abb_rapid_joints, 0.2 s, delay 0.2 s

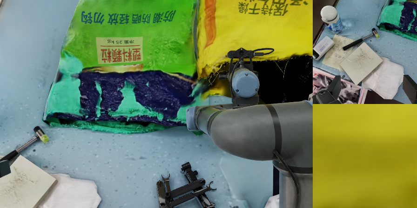R joints -100 -135 -101 8 81 2, 727 -519 27, 62 -27 -73, -32 -94 8, 42. L joints -46 -53 -111 -84 69 41, 378 267 435, 50 0 -86, -2 -100 -1, 87. Camera -9 -7 1196, 50 -14 -85, -27 -96 0
T_ROB_R: MoveAbsJ [-100.4,-134.9,-100.7,7.6,80.8,2.1], vmax, fine, tool0;
T_ROB_R: g_MoveTo 41.6;
T_ROB_L: MoveAbsJ [-45.8,-53.0,-110.7,-83.6,69.4,40.8], vmax, fine, tool0;
T_ROB_L: g_MoveTo 87.2;

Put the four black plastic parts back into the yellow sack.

T_ROB_R: MoveAbsJ [-100.0,-132.1,-105.4,9.6,80.5,2.4], vmax, fine, tool0;
T_ROB_R: g_MoveTo 41.9;
